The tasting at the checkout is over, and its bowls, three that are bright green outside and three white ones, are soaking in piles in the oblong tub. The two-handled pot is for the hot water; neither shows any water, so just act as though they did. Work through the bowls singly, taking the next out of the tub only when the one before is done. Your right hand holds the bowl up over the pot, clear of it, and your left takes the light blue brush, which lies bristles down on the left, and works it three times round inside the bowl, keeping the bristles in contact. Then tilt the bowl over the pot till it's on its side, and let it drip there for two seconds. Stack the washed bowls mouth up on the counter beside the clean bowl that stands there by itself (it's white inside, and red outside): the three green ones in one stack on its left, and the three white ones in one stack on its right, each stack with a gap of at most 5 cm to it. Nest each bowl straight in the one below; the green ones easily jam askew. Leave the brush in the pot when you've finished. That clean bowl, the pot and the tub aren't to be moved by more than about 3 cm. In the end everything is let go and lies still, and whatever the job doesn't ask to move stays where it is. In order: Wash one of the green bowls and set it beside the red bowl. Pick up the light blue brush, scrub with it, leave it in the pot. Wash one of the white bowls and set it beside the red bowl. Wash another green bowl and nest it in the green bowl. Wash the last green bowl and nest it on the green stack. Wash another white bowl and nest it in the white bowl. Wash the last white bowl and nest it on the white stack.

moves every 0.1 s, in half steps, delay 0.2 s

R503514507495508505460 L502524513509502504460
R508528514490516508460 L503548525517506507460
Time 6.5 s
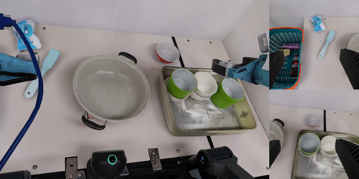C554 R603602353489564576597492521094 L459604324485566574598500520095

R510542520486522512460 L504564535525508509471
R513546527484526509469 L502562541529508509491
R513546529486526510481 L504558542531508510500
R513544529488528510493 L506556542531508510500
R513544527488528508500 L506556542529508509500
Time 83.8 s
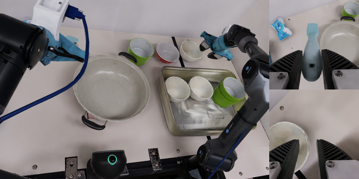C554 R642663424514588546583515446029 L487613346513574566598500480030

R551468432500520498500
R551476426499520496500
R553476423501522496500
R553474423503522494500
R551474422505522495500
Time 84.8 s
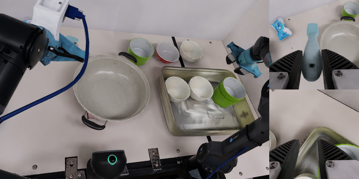C554 R660653395531586541566512425029 L487613346513574566598500480030

R534488417507520493500
R529488422505520495500
R523490443505514495500
R517492452505512495500
R512494457505510495500
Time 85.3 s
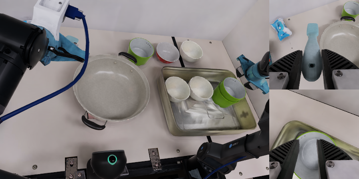C554 R666652378539584538555511417029 L487613346513574566598500480030

R512494459505510497500
R511494465503510496500
R509494471503508496500
R508494477503506496500
R508494479505506497500
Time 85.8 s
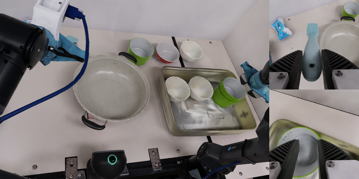C554 R667652371543583536550511414029 L487613346513574566598500480030

R508494481504506499500
R508494481504506499500
R508494481502504498500
R504494489
R503494494
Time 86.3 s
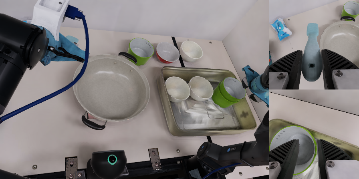C554 R668652367545582535548512413029 L487613346513574566598500480030

R502494498
R502494498
R502494498
R502494498
hold
hold
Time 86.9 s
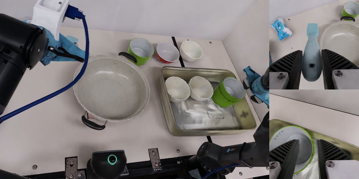C554 R669651366545582535547512413029 L487613346513574566598500480030

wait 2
R498528502
R498556502
R498568502
R500568502
R499550504
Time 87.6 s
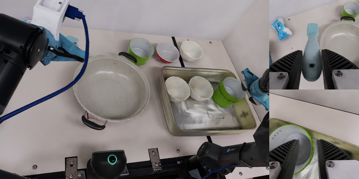C554 R669657366545581536547513413029 L487613346513574566598500480030

R499538504
R499530504
R499526504
R497520504
R497514504
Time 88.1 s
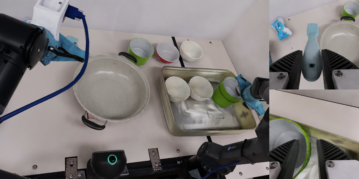C554 R669664366546581536547513412029 L487613346513574566598500480030

R498510502
R498508502
R496508501498498500471
R496508501498498500471
R498508502498500500484
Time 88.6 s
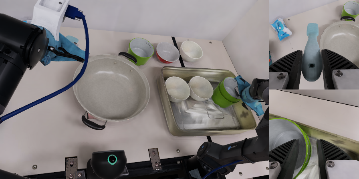C554 R669665366546581536547513412016 L487613346513574566598500480030

R498506500498500502495
R498506498498500502495
R498506498498500502495
R498486498
R500468498
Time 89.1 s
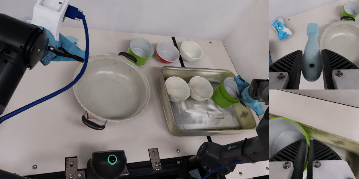C554 R669665366547580537547512413006 L487613346513574566598500480030

R499440496
R498412498
R500422502
R501442504507500497495
R503466505507500497495
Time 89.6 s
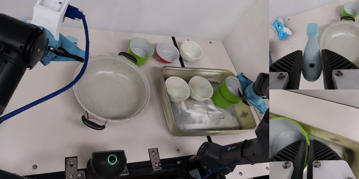C554 R668658365544583533547510412006 L487613346513574566598500480030

R503472505507500497495
R505472507509500496495
R505470507509500496495
R505474507507500495495
R505482507505502497495
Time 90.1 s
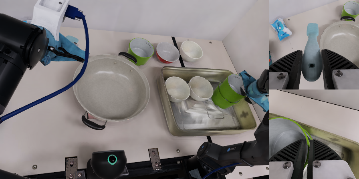C554 R668656365545583535547511413006 L487613346513574566598500480030

R504492503
hold
hold
hold
R482488519497486495495
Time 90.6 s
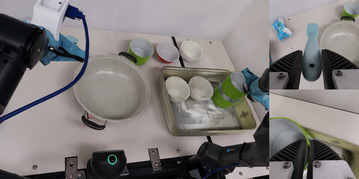C554 R668654366545582536547512413006 L487613346513574566598500480030

R462476540495470493495
R464476538497472495495
R457472543497468493495
R446472547497466495495
R455478536497472495495
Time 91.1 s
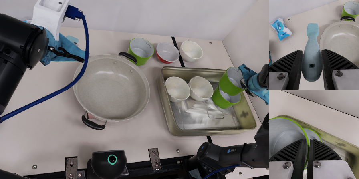C554 R663650372543581541560508421006 L487613346513574566598500480030

R448474539497468495495
R442472540497466495495
R451478532497472495495
R445474534499468496495
R438472537497466495495
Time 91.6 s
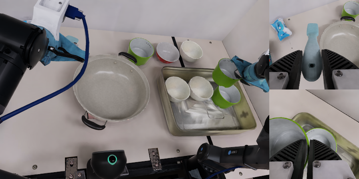C554 R654645379537580547575504434006 L487613346513574566598500480030

R448476529497472495495
R440474529499468496495
R433476530499464496495
R445480524499470496495
R436478527499468496495
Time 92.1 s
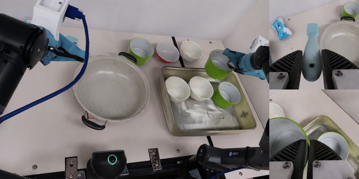C554 R644640385530579553587499451006 L487613346513574566598500480030

R428478527499464494495
R443484520499470496495
R435490520499468494495
R427492523499464494495
R442494518501472494495
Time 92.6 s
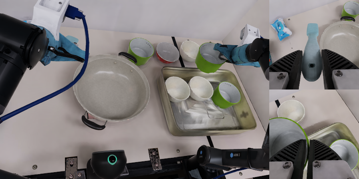C554 R631635390520578558596495474006 L487613346513574566598500480030

R435492518501468494495
R425492520501464494495
R442492518501472494495
R432492518501468494495
R424494516501466494495
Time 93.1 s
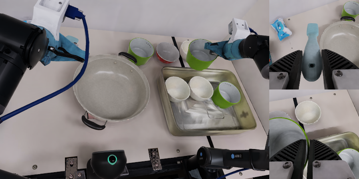C554 R620633393512577562599489494006 L487613346513574566598500480030

R439498513501472494495
R431498511501468494495
R421496510501464494495
R437496511501470496495
R428496507503468494495 L514498492503510505490
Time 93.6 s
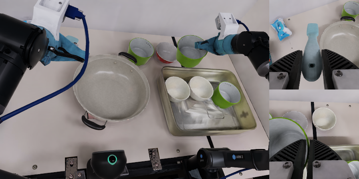C554 R606631395502576565597483516006 L487613346513574566598500480030

R420494505503466494495 L528494483504518509490
R434496504503472494495 L525494484502518509490
R428494503503468494495 L524492478504520511490
R421494499503464493495 L525490474506522513490
R435496500503472494495 L519490475504518511490
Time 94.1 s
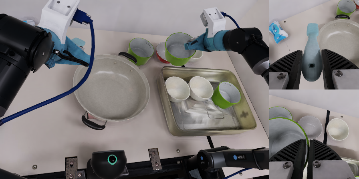C554 R595629395493575565592479533006 L491613345517574565596503471030

R425498496505468495495 L517490473504520513490
R420500493505466495495 L520490469506522513490
R436502496505472497495 L517490473506518511490
R426506492505468497495 L517490473506520511490
R418508491507464495495 L518490471506522513490
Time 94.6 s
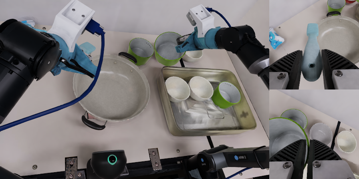C554 R581629393483574565581473553006 L497611341522573565590511457030

R432508493507472497495 L513494474504518511490
R425512486507468495495 L513492472506520511490
R420518481507466495495 L514488468508522514490
R434518484505472495495 L511490472506518511490
R429520478505470497495 L509490471506518511490
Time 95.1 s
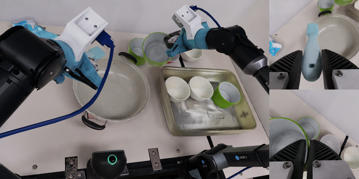C554 R568628390473572564567467566006 L502610337527572564582518445030

R424518473505466497495 L512490470508520512490
R435516478505470497495 L509490473506518511490
R430518471507468497495 L507490473506520511490
R425518466509466496495 L508488471508522512490
R436518472507472497495 L507490473508518510490
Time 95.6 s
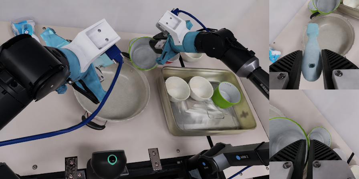C554 R556630385463571560550461578006 L506608333531572563572525435030

R433516467507470497495 L509490473508518510490
R428518462509468498495 L509490475508518512490
R439516468507474497495 L504492478506514509490
R459514480504484499495 L520502500502508511490
R481510492500494500495 L535512521499502514490
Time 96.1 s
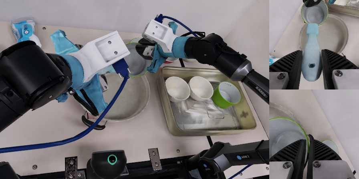C554 R543632377453569555530455584006 L510607328536571561560533427030

R490510500 L543528541497498514490
R492508500 L543544551496494511490
R493508503 L537542550499494508490
R493508503 L526528535
R495506503 L515524529
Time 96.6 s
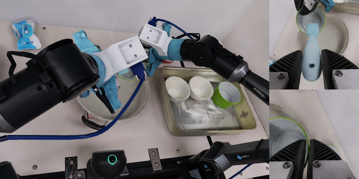C554 R541633376452569553528455585006 L519612334531574560556536426030

R496504501 L509528528
L507530528
L508528524
L507526520
L505522515
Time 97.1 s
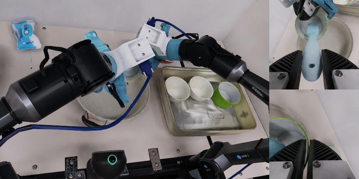C554 R541633377451569554528454584006 L522615340530573561557537427030

L503522515
L502522513
L504522513
L502520509
L499516504
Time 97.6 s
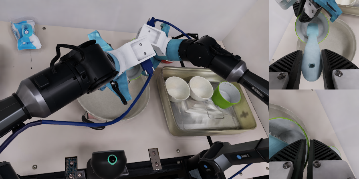C554 R540633377451569553528455585006 L524618343530573561557537427030

L498512502
L496512501
L496512499
L496510499
L496508499
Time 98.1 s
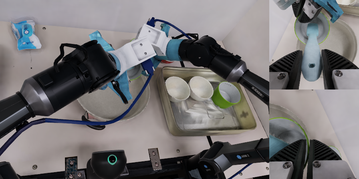C554 R540633377451569553528455585006 L524619343530573561557537427030

L498506500
L498504500
hold
hold
hold
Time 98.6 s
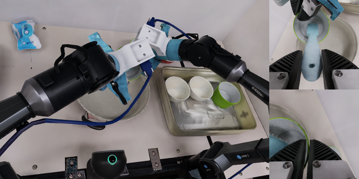C554 R540633377451569553528455585006 L524620343529574561557537427030

L503500519503500505490
L503500537506500509490
L501504525500498508490
L499500506497498504490
L503502494494498499490
R500496498 L508504487491500494490
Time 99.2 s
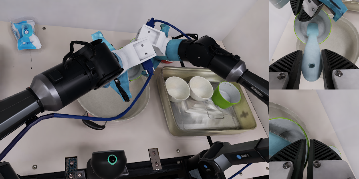C554 R541634377452570553527454585006 L525621346527575560556539427030

R500496498 L516502491491500492490
L522500494494502491490
R500496500 L519492506501502492490
R498494500 L517486515507502495490
R498496500 L508482522512502500490
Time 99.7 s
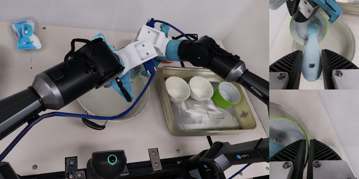C554 R541634377452570553528455585006 L527622345530576557557534425030

R498496500 L499482524513500505490
R498496500 L486484522513500508490
R498496500 L477488516510498512490
L473496505504496511490
L468500496498494512490
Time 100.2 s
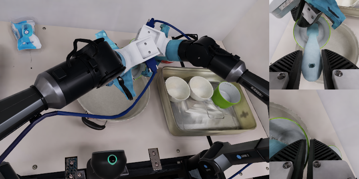C554 R541634377452570553528455585006 L528621347530573561556538426030

L474508487492494509490
L478512478489494506490
L490514478488496500490
L500514478487498495490
L511508486491500494490
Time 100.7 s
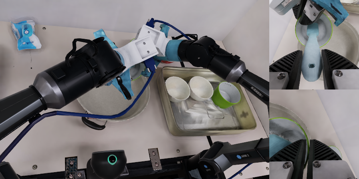C554 R540634377452570553528455585006 L526621347528575560556539427031

L516502493495502493490
L511494506503502496490
L509490516508502500490
L498488520511500504490
L488488522513500508490
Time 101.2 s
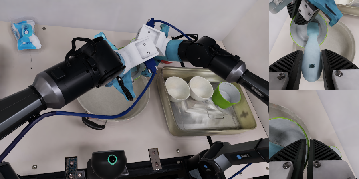C554 R540634377451569553528455585006 L528621346531575559557535425031

L479492516510498510490
L472496507506496511490
L472504497500496510490
L472510489494494509490
L479514480489494506490
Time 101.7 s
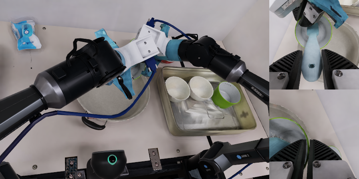C554 R540634377452569553528455585006 L526620348529573562556540427031

L486516475486496501490
L500514478486498497490
L512510482489500494490
L516502493495502493490
L518496503501502494490
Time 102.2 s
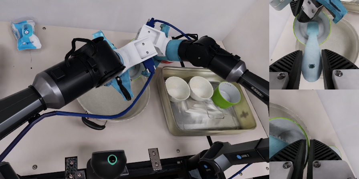C554 R541634377452570553528455585006 L526622345528576558557535426031

L512490514509502498490
L504484521512502500490
L492486521513500507490
L480490519512498510490
L474496509506496511490
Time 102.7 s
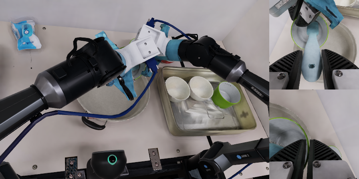C554 R541634377452570553528455585006 L528621347531574560557536426031

L472500499500496510490
L474508487494496509490
L473512479491494506490
L482514478489496504490
L492512478488498500490
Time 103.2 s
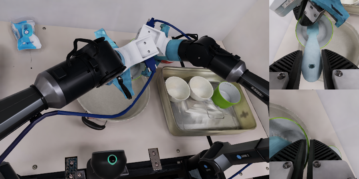C554 R541634377452570553528455585006 L525621347527575561556539427031

L500510480489498496490
L505508485491500496490
L508502491495500495490
L511500496499500496490
L509498498
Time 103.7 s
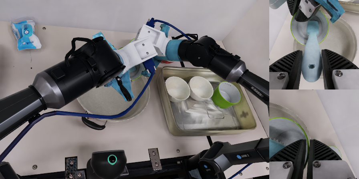C554 R541634377452570553528455585006 L526622345529577557557534425031

L506498499
L504498499
hold
hold
hold
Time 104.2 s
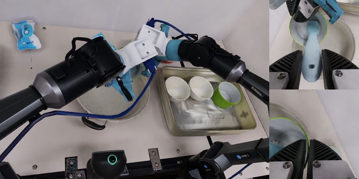C554 R541634377452570553528455585006 L527622345529577557558533426031

hold
hold
hold
hold
L485480483
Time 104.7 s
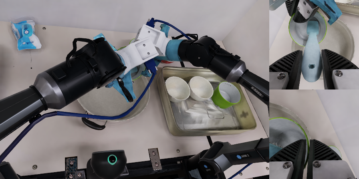C554 R541634377452570553528455585006 L527622344529577557558533425031

L470460466501500504490
L458446453503498507490
L445436445506500503490
L437438443507500497490
L437444443507500495490
R489502502512492502495 L433454445506502491490
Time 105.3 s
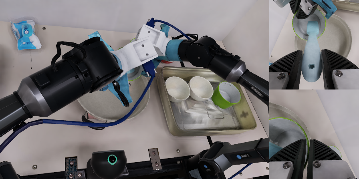C554 R541634377452570553528455585006 L521614337528576559557536426031

R479504504522486504495 L427464446507502487490
R479508502522486502495 L439478456504504489490
R476512499526482501495 L450496483498492489490
R474512497530482502495 L458510504490480488490
R474510495536478501495 L459516523486468485490
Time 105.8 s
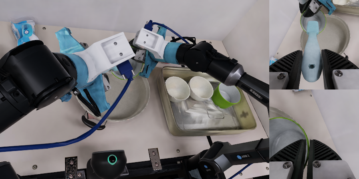C554 R537634377446562557524447581006 L509606329535570563560535428031

R475506493538478501495 L461516533487464481490
R478502490543478500495 L462514538488460479490
R478500486542480502495 L464516542488460479490
R481498480542482504495 L462516540488460477490
R486494477542482502495 L460518541488460477490
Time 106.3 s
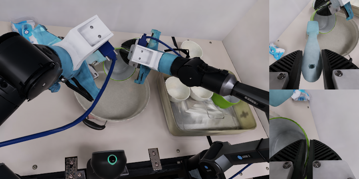C554 R532635376436545562515428568006 L500608335526571565580523444031

R491492474544482502495 L458518541490460478490
R493490470544482502495 L456518539490460478490
R496486465546484503495 L452520538490460478490
R499484461544486502495 L453516534492462478490
R499488471533490500495 L467512524495474483490
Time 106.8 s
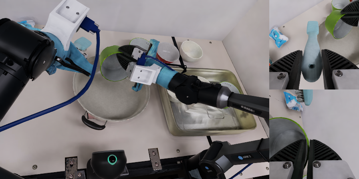C554 R530634371428525564510412546006 L491611344516573566594508468031

R505486472530492502495 L486508512498486489490
R508488471530492504495 L497506504499496496490
R510490469528492503495 L500506500
R508490471524494502495 L500504500
R507492475520494500495 L502504500
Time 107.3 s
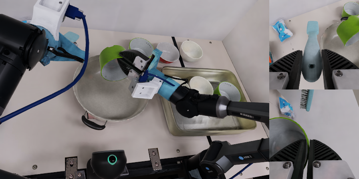C554 R530630365423509564510404527006 L487613346513573567598502479031

R506492477518496499495 L502504500
R506494479516496501495
R506496479516496501495
R508496481516496501495
R507500485513498498495
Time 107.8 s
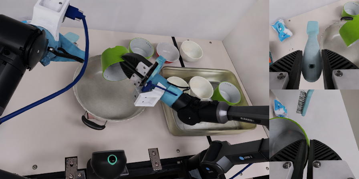C554 R531628361421501562511402515006 L487613346513573567598501479031

R504504491507498497495
R500506492
R499506494
R501506494
R501508496
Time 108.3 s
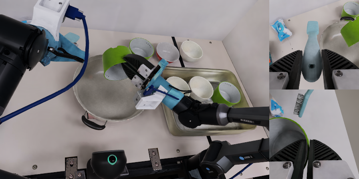C554 R532627360421498561512401511006 L487613346513573566598501479031

R501506496
R501504496
hold
hold
hold
hold
